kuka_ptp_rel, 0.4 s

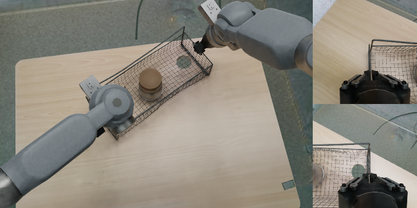R joints 14 77 -107 43 113 -29 -8, 686 -156 67, 32 17 -93, 49 -87 1, 6. L joints 25 -57 41 -87 -121 2 -77, 510 158 67, 32 18 -93, 50 -87 1, 6. Camera 109 51 1117, 37 -5 -93, -14 -99 0

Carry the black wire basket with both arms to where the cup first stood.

R: PTP_REL {A1 5.38, A2 -2.55, A3 0.52, A4 6.86, A5 1.17, A6 -1.88, A7 2.44}
R: GRIP(0.0)
L: PTP_REL {A1 -2.19, A2 1.69, A3 -1.56, A4 -4.87, A5 -2.55, A6 0.47, A7 -4.85}
L: GRIP(0.0)
